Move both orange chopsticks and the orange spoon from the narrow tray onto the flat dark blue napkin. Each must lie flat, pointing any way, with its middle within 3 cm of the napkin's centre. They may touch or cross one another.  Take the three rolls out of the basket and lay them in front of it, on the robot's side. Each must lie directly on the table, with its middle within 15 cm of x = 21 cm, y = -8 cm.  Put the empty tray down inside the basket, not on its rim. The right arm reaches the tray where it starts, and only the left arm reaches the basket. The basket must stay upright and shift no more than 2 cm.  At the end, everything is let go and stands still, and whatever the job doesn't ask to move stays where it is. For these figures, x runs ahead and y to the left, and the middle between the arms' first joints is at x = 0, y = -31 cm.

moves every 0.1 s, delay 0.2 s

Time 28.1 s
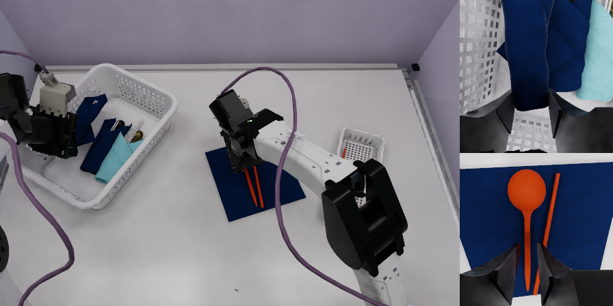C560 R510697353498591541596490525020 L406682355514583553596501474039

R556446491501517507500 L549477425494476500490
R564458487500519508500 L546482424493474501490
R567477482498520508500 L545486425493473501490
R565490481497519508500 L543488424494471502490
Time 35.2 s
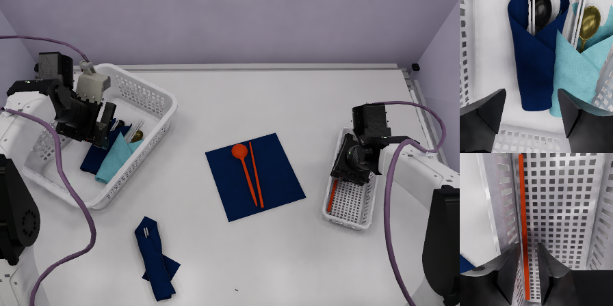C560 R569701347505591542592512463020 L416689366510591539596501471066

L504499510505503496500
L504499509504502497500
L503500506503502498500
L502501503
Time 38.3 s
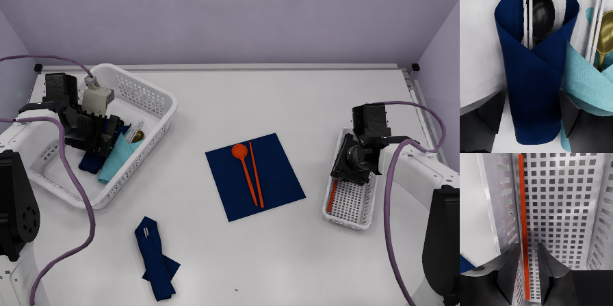C560 R569701347505591542592512463020 L416702368514589543595500469066

R499500499500499500489 L500501498499499500460
L500501498499500500460
L500501498499500500460
L500501498499500500460
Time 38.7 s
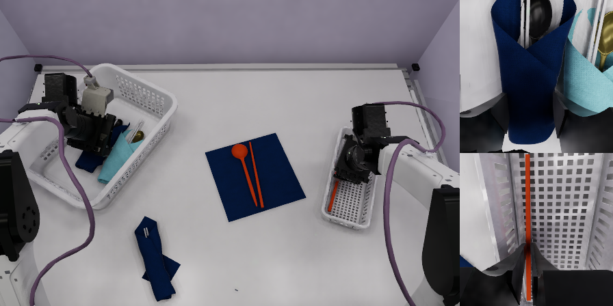C560 R569702347505591542592512462005 L415702368514589544595500470047

R500496499 L501494498
R501494499 L501487498
R501485499 L502468495499499500490
R502477498 L504448492
R499463498500498500496 L508423482500496501490
R497449499500497500496 L511400475503493501490
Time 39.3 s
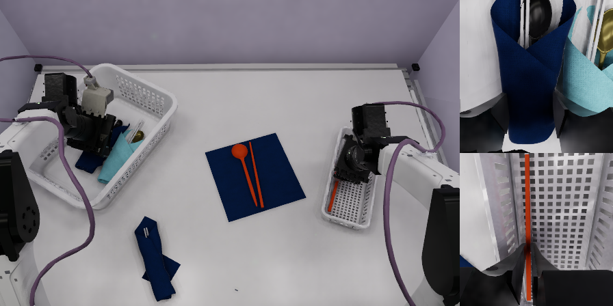C560 R569702347505591541592512462005 L415702366515590540595498470047

R487440502502494500496 L515392460506489502490
R478436504504491500496 L522395447507486502490
R463445502503487500496 L527420430505482501490
R454455500502484500496 L528447416501479501490
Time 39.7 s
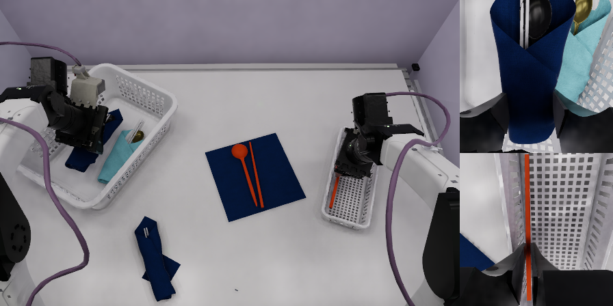C560 R565692348503592540593512465005 L418677357511590543597499478047

R448468500501483499496 L526472409499476501490
R446477501501483499496 L524483411500475501490
R448488503500483499496 L523488413502473501490
R450496504500484499496 L521490415503472501490
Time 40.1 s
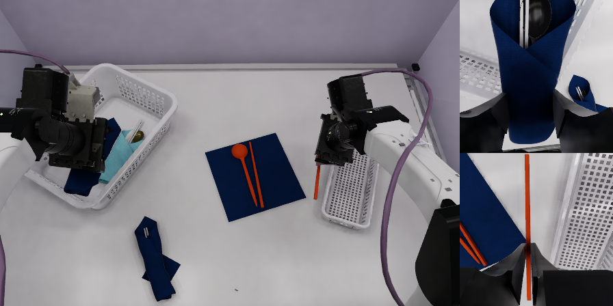C560 R548682349495591542597514482005 L429667329504591542600499494047

R455501505500485499496 L520492418504472501490
R458501506501486499496 L517495418503471502490
R463503507502488499496 L512503426502471502490
R468505508502490500496 L507510433502471503490
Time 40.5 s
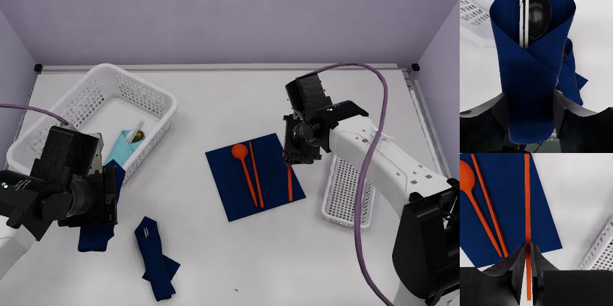C560 R531686349489592539599513498005 L439666302496590543599499512047

R475508509503492500496 L497531453502473503490
R480508512504493501496 L491547471503475504490
R485506514506495502496 L485554492505479503490
R488504515507496502496 L489551510508485501490
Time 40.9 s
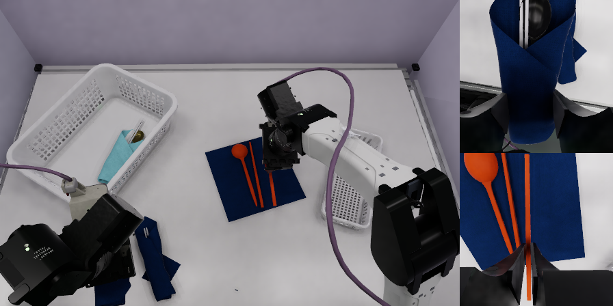C560 R523693348488593534599511506005 L443676282486592537596503529047

R491503513506497502496 L496540522511491498490
R494505510505497501496 L500532529511494497490
R498506506503497500496 L501522529511497497490
R500506505503498500496 L502515526510500498490
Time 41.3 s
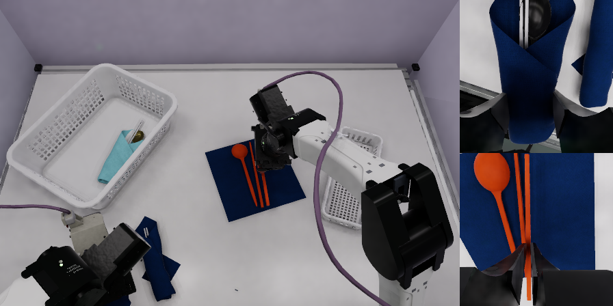C560 R519696350485592537599512509005 L438695281479592534591505542047

R500503505503498500496 L502508521509502499490
R500501505503498500496 L502504518507502500490
R500499505503498500496 L501501515506502501490
R500499504503498500496 L499499512505501501490
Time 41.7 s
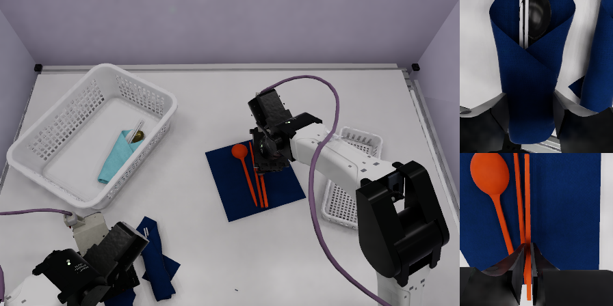C560 R519698350485592537599512509005 L439699285481591537590502543047

R501498504 L499497510504501501490
R501497504 L498496508504501502490
R501496504 L499496507504501502490
R501496504 L498496506503501502490
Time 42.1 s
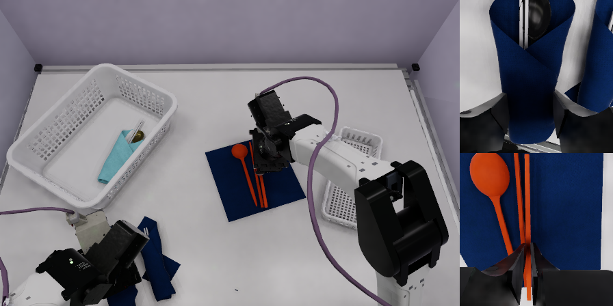C560 R519699351485592537599512509005 L439700286481590538590501543047

R501496503 L498496506503501502490
R501497502 L497496505503501502490
R502497502 L498496505503501502490
R502497501 L499496504
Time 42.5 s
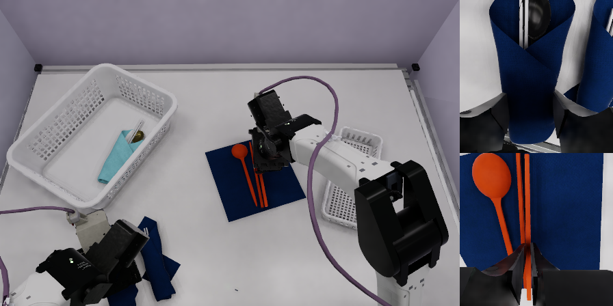C560 R519699351485591538599512511005 L439700287481590539591501542047

R501496501 L500496503
R501496501 L500497502
R501496501 L501497502
R501496501 L501498502
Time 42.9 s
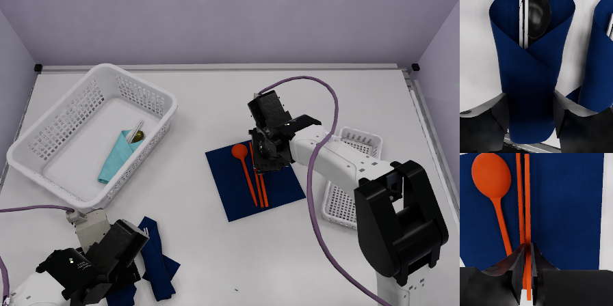C560 R519699351485591538599512512005 L438700287479589540591502542047

R500496501 L501498501
R500496501 L501499501
R500496501 L502499501
R500497501 L502499501
R500497501
R500497501
R500497501
R499497500
R499497500
R500497500
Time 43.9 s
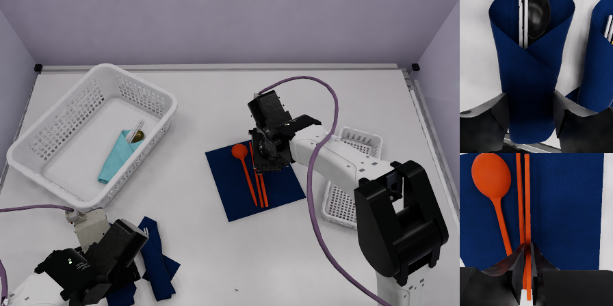C560 R519699351485591538599512512005 L438699288480589541591501542047

R501498501
hold
hold
hold
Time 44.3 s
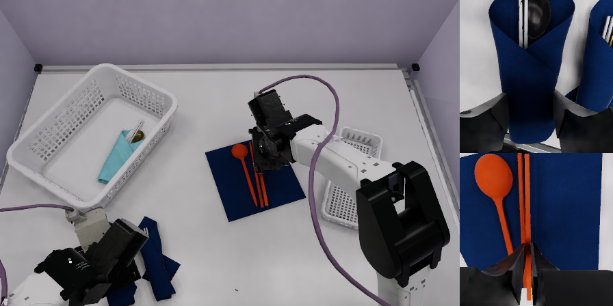C560 R519698351484591539599512512005 L438699288480589541591501542047

R501504500 L500503499
R501508500 L500506499
R501510500 L500508499
R501511500 L500509499
R501510500499500500514 L499508497499500500517
R501509500499500500509 L497508496499500500517
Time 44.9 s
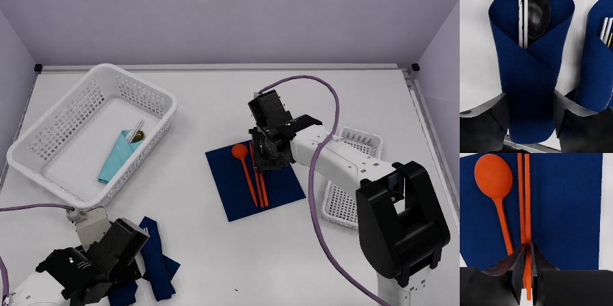C560 R519699351484591539599512512005 L439699289480589542591500542047

R501509499499500500507 L496507494498500501517
R501509499 L496508494
R504505495497500499500 L496500493
R507500491495500497500 L496493494
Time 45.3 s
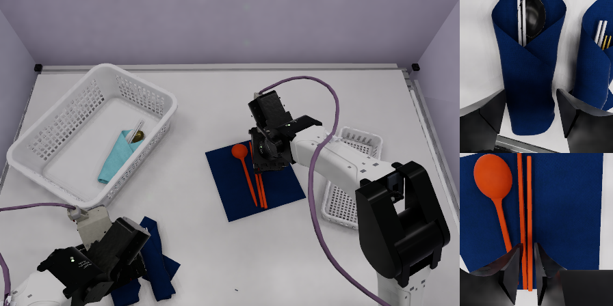C560 R519699351484590539599512512013 L440699289481588543591500542063

R513485490495502495523 L496470499498501501519
R519470489495504494523 L496449504499502500519
R533448494502510491516 L495427522500507498513
R544428502510516489500 L489421531498512498500
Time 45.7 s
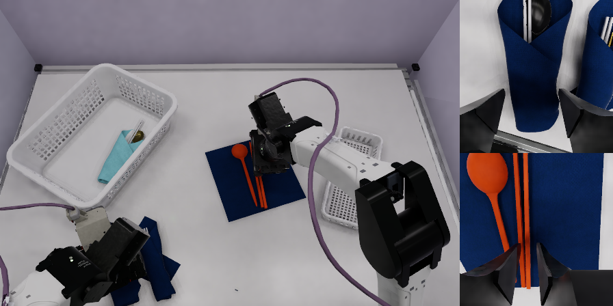C560 R521699349487593535599510511035 L439694290480588542591500542081

R561429502518524487500 L482434545495520498500
R572439501522529485500 L482450555493529498500
R575470493520530485500 L484473567492536497500
R573498489517529485500 L489484576494542495500
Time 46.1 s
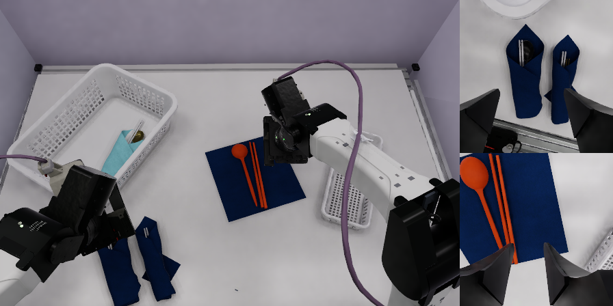C560 R533678349501586550600501496036 L434670307486587547593495537082

R557523492512523489500 L493494584498544492500
R544535495510517492500 L495497590502545490500
R530536500508511495500 L498504588505543489500
R522534501506508497500 L500509584506540489500
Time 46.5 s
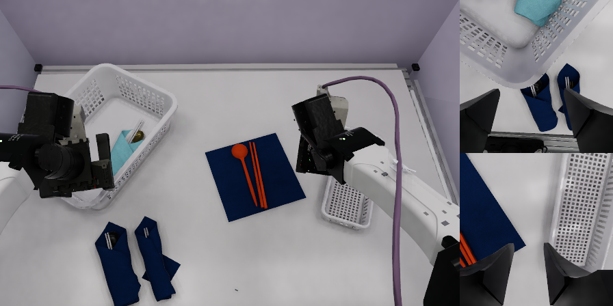C560 R552683343523580555596490475036 L426669332503592539599493509082

R514525503505506498500 L504518566506534490500
R511522504504505499500 L507524552505529491500
R509520502502504499500 L510526531504522492500
R509520500500504498500 L512524523504516493500
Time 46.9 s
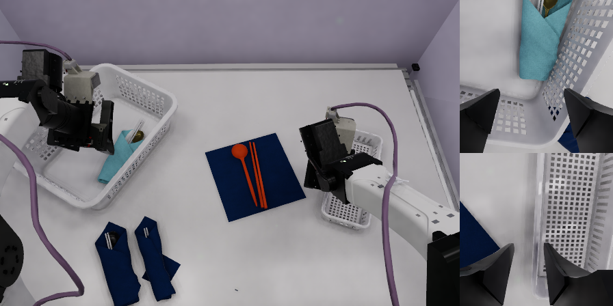C560 R557692340527578556595488470036 L423678355521591536597486479082

R508519499499503498500 L511516515505511494500
R507518499498503497500 L510510512506508495500
R507517498498503497500 L509505508505506495500
R508515497497503497500 L509505504503505496500
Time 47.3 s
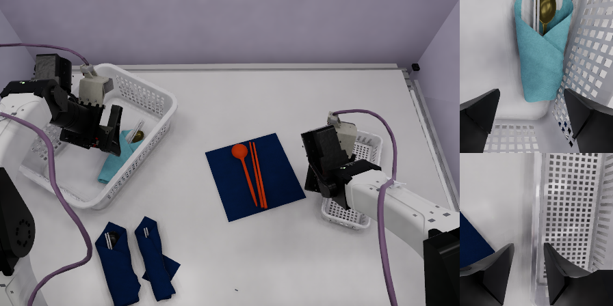C560 R558696340527578557595489470036 L424686360527590535594484469082

R507513497498503497500 L508503503502504496500
R507512498498503497500 L508503502502503496500
R507511498498503497500 L507503501501503495500
R507511498498503497500 L507503500501503495500
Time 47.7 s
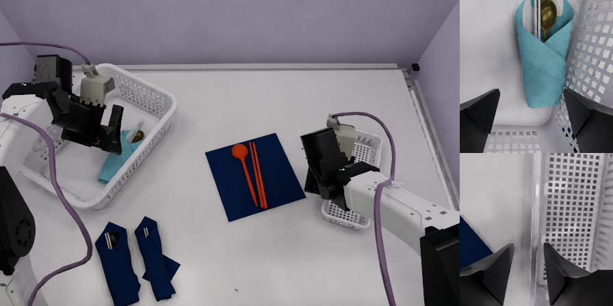C560 R558696340528578556595489470036 L424686361527589536593485467082

R507511498498503497500 L507501500501503495500
R507511498498503497500 L508501500501503496500
R506509498498502498500 L507501500501503496500
R505505499 L505500500501502497500
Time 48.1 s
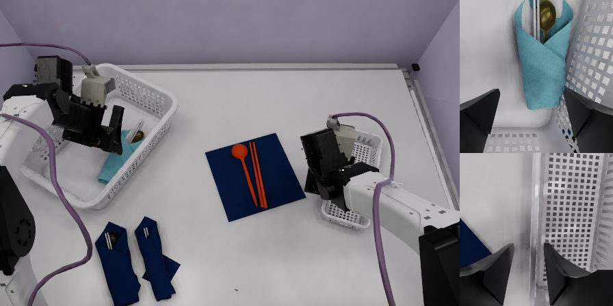C560 R559698339529578555594487469036 L425687360529589536593483466082

R502501500 L502500500
hold
hold
hold
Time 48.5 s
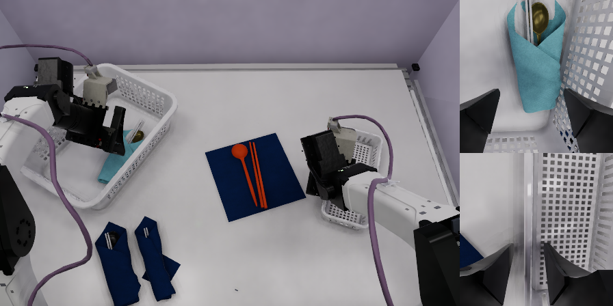C560 R560699339531578555594486468036 L427687360532588536592481465082

hold
L499504506503495501500
L499509512505491501500
L501518509505491501500
L501520507504492501500
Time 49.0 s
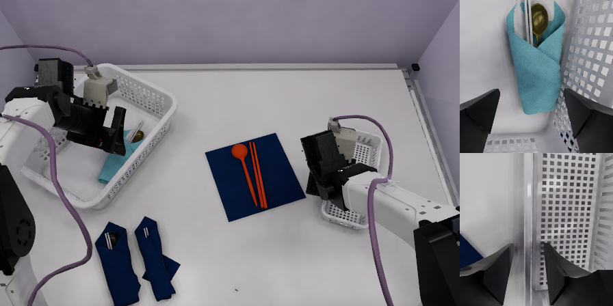C560 R560699339531578555594486467036 L427689361532587537592481465082

L502518504503495502500
L503514503502497502500
L503510503501497502500
L502509502500497502500
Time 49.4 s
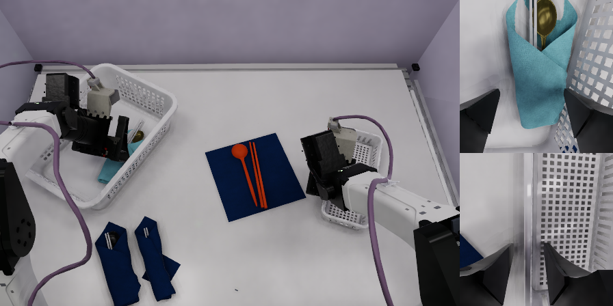C560 R560699339531578555593486467036 L428697360531587539593481469082

L501509500499497502500
L500509499498497502500
L500508499498497502500
L499506500498497502500
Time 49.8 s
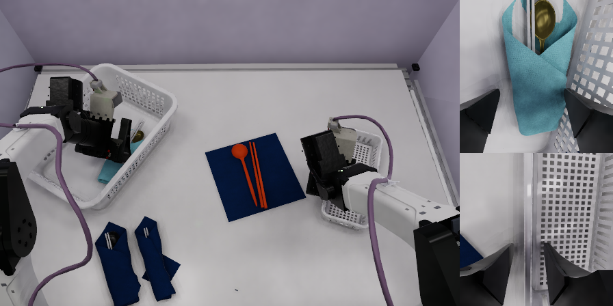C560 R560699339531578555593486467036 L428698360531586539593481469082

L499506500498497502500
L499506499498497502500
L499505500498498502500
L500504500499498502500
L500503500
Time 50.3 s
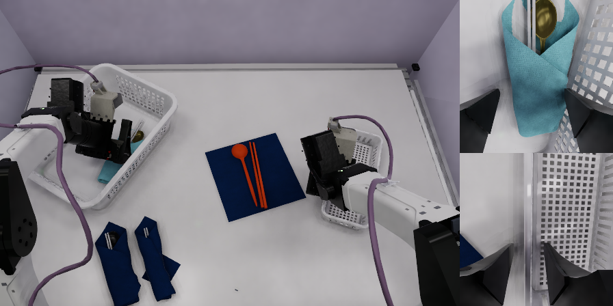C560 R560699339531578555593486467036 L428699360530587539593481470082

hold
hold
hold
hold
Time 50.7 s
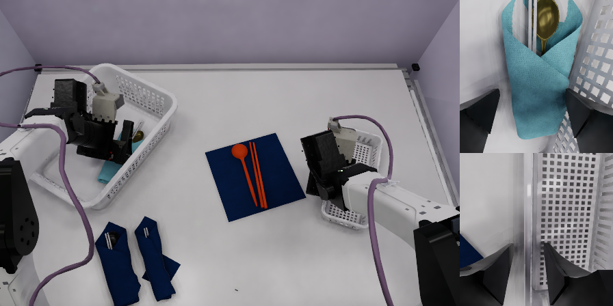C560 R560699339531578555593486467036 L428700360529588539594482471082

L499500500501500502492
L499501500501500504492
L500502500502500507485
L501501500503500508490
L501500500503501506460
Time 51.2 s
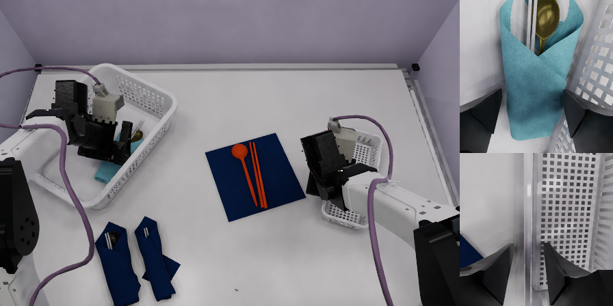C560 R560699339531578555593486467036 L428701360526588539595485472072

L503499498502501503460
L503498498500501501460
L502498497500501500460
L502498497500501500460
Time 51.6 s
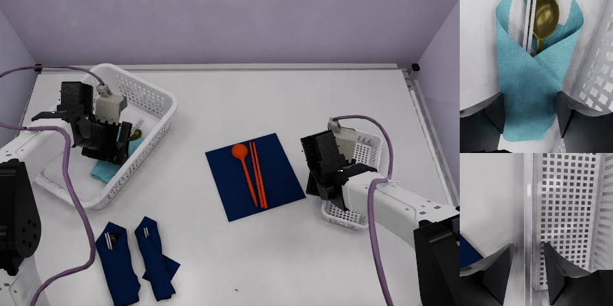C560 R560699339531578555593486467036 L428702360521589541595490472056

L502498497500501500460
L502498498
L502498497
L502498498
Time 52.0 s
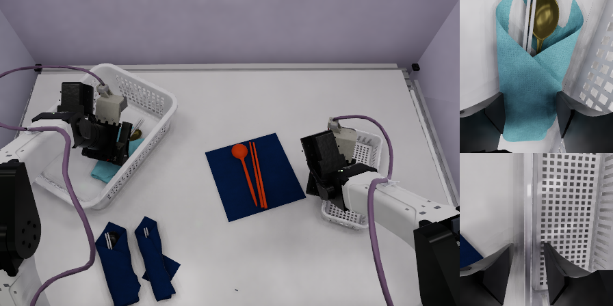C560 R560699339531578555593486467036 L428702360521589542595491472056

L502498498
L501498498
L501498498
L500498498
L500498498
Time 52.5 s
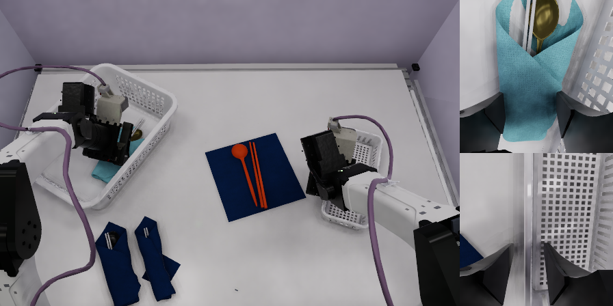C560 R560699339531578555594486468036 L428702360521589541595491471056

L500498498
hold
hold
hold
L500499502
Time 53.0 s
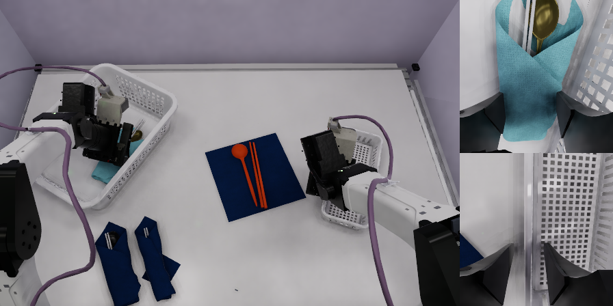C560 R560699339531578555594486468036 L428702359521589540595490471056

L500499502
L500498503
L499499503
L499498503
L499498503
L500498503
L500499503
L499498503
L499498503
L500499503
L500499503
L499499503
L499499502
L500499502
L500499502
L500499502
L499499502
L499492503
L499485502
L496464500
L494445498501499500490
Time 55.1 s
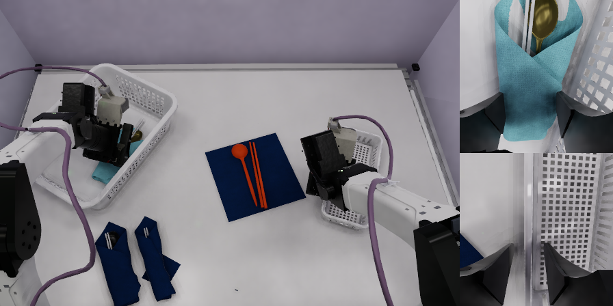C560 R560699339531578555594486468036 L428701359521589540595490471055

L489423486500496500490
L484412473500493500490
L479419449497488500490
L477430432494483499490
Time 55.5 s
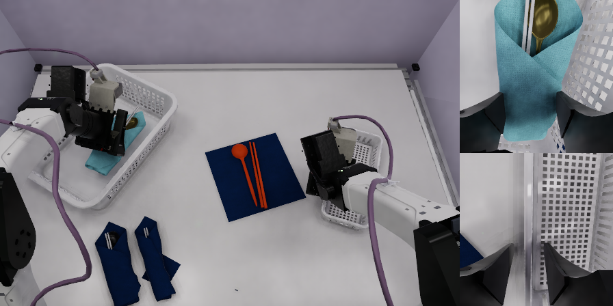C560 R560699339531578555594486468036 L427682360521587545596492472055

L475451416492478499490
L474471405490475499490
L473492398488473499490
L473500399489471499490
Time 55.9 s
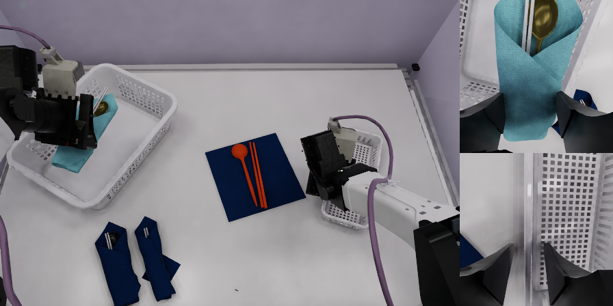C560 R560699339531578555594486468036 L420657341515584553599491486055

L473509401490470499490
L474516402491470499490
L478533407491470499490
L482547412490471499490
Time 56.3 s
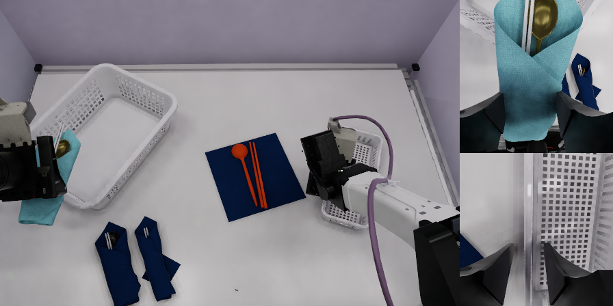C560 R560699339531578555594486468036 L412654310502584554599490512055

L491568434490475498490
L496580454491478498490
L501582479492484498490
L501573498496488500490
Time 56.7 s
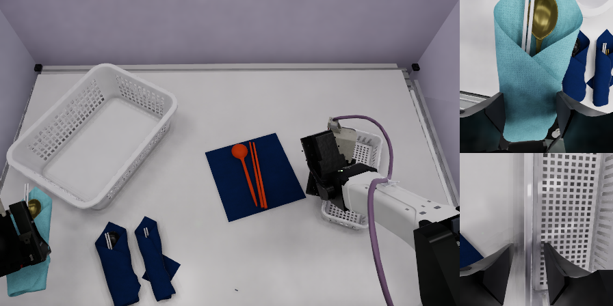C560 R560699339531578555594486468036 L409669286490586550592489537055

L500558512499491501490
L498547518501492503490
L496535519502492503490
L495529516501493503490
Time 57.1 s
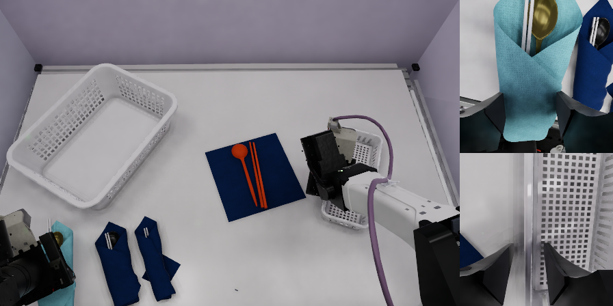C560 R560699339531578555594486468036 L413690284490589545590488542055

L495521512501494503490
L495517508500494502490
L495513505499495502490
L495512502498495502490
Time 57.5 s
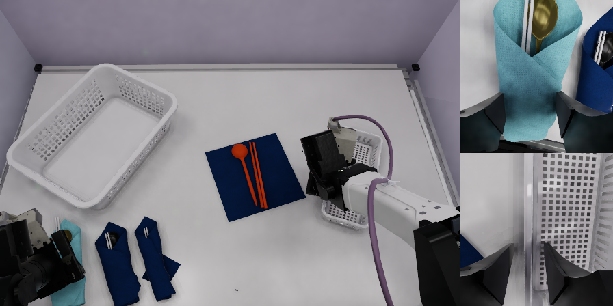C560 R560699339531578555594486468036 L413697288489588547589488543055

L496511499497496502490
L497510496496497502490
L497510496496497502490
L496510495495497502490
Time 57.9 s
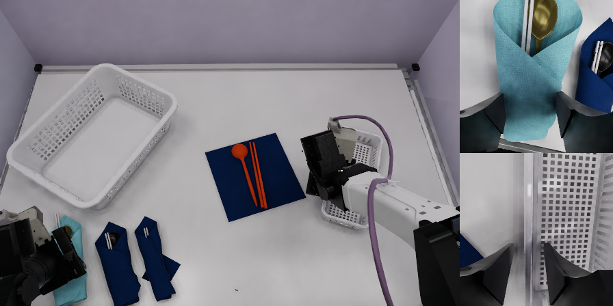C560 R560699339531578555594486468036 L413697290488587548589487544055

L496510494495496502490
L497508494496497501490
L498505496498498501490
L499502498
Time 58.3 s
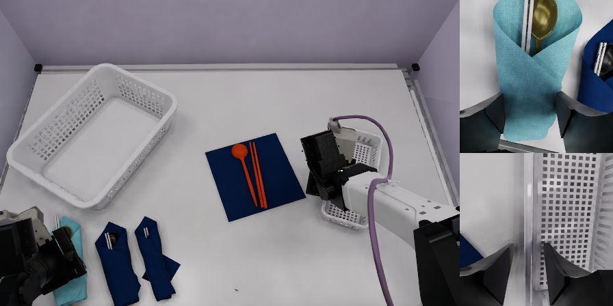C560 R560699339531578555594486468036 L412699289486588545588490546055

hold
hold
hold
hold
